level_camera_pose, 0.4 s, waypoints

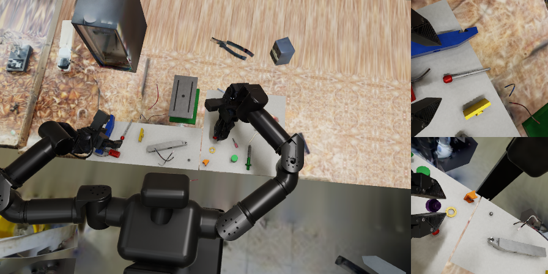R 62 1345 391, -29 80 -52, -43 38 82, 23. L -411 1383 400, 23 92 33, 82 0 -57, 82. Camera 1445, 0 96 28, 100 0 0
R515836348471580448457538582023 L397846350523592533582500443082

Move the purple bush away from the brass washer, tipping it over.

R518838352509593465468536588000 L406845352543586528552502415084
